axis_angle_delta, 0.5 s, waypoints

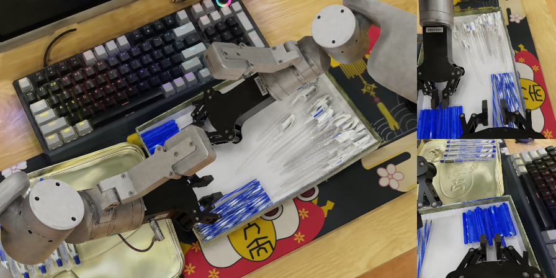R 479 -61 19, 1 86 -51, 100 -1 0, 13. L 377 -38 63, 7 -77 -64, -100 -7 -2, 19. Camera 136 67 828, 37 -16 -91, -40 -91 0

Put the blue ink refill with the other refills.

right position: -0.2 -1.8 4.2; rotation: -0.15 0.98 -0.16 0.1; gripper: 2.0
left position: 0.0 1.0 2.1; rotation: -0.19 -0.95 0.23 0.1; gripper: 2.0
